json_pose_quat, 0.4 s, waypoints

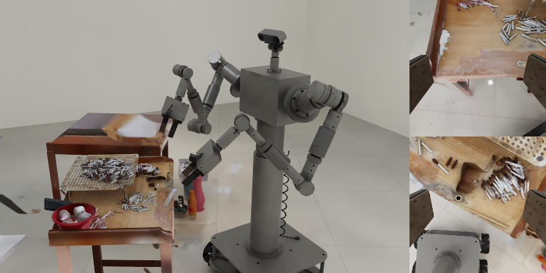R 490 -200 217, 41 2 -91, 7 -100 1, 78. L 607 228 186, 63 -31 -71, -45 -89 -1, 78. Base. Camera 1251 1499 872, -47 -82 -34, -87 50 0
{"right": {"position": [0.490, -0.200, 0.217], "rotation": [0.004, -0.977, -0.033, -0.210], "gripper": 0.078}, "left": {"position": [0.607, 0.228, 0.186], "rotation": [0.086, 0.899, -0.216, 0.372], "gripper": 0.078}, "base": [0.000, 0.000, 0.000]}

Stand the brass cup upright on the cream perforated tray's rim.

{"left": {"position": [0.607, 0.229, 0.186]}, "base": [0.020, -0.003, 0.012]}
